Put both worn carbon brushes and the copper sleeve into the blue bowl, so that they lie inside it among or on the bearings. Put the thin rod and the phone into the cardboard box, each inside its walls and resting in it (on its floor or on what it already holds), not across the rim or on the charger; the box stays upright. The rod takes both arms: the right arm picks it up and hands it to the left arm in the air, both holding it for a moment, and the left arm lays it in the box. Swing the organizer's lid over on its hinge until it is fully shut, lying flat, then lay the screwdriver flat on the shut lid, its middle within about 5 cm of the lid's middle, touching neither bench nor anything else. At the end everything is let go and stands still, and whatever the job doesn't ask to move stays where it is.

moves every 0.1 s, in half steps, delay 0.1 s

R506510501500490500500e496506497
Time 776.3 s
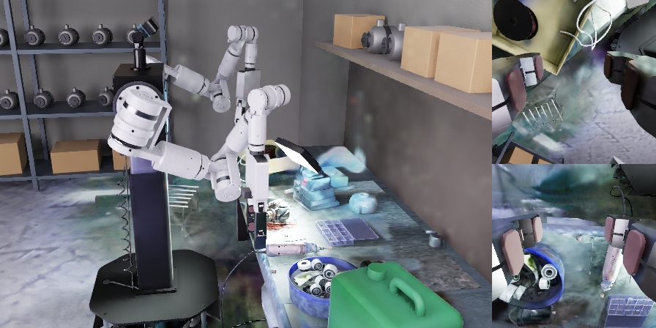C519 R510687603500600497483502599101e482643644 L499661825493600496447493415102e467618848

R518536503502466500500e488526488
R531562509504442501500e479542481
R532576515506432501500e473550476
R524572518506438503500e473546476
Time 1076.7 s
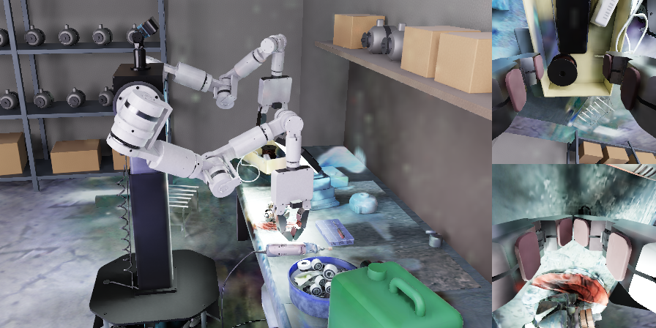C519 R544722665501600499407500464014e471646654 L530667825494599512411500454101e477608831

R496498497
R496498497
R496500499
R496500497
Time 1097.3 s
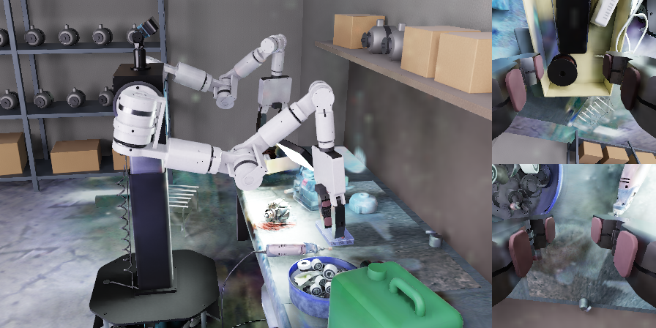C519 R574685615514599500476503597081e500629626 L530667825494599512411500454101e477608831

R500500500500500500521
hold
hold
hold
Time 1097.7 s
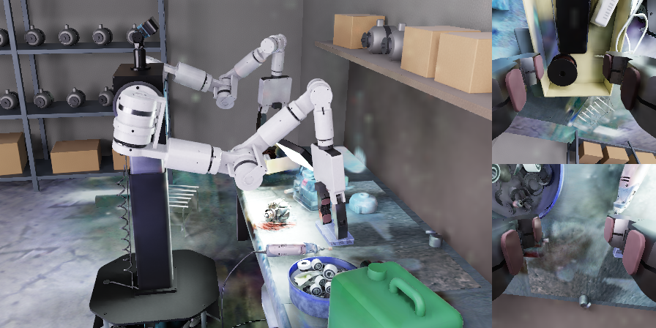C519 R574685615514599500475503597101e500629626 L530667825494599512411500454101e477608831

hold
hold
hold
hold
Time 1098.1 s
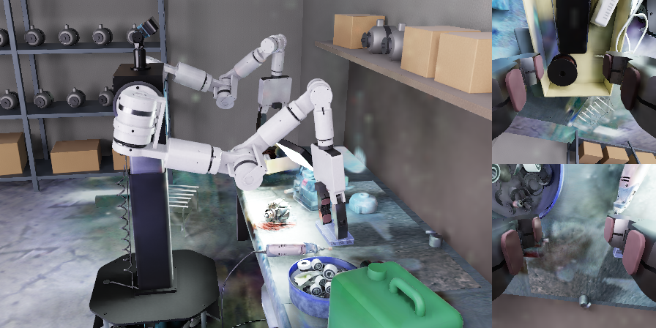C519 R574685615514599500475503597101e500629626 L530667825494599512411500454101e477608831

hold
hold
hold
hold
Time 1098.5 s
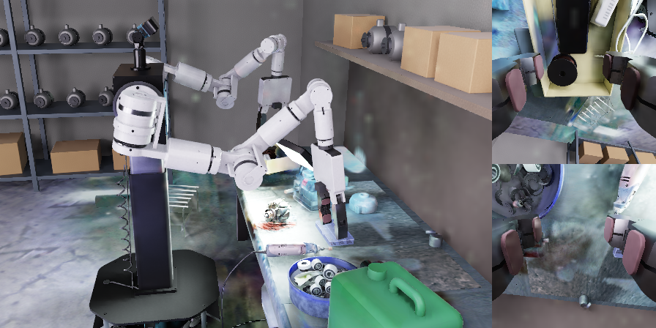C519 R574685615514599500475503597101e500629626 L530667825494599512411500454101e477608831

hold
hold
hold
hold
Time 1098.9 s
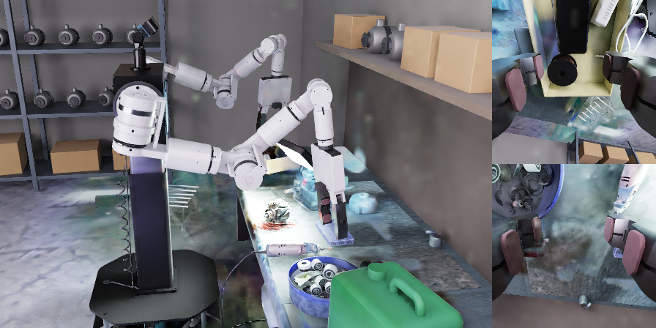C519 R574685615514599500475503597101e500629626 L530667825494599512411500454101e477608831

done
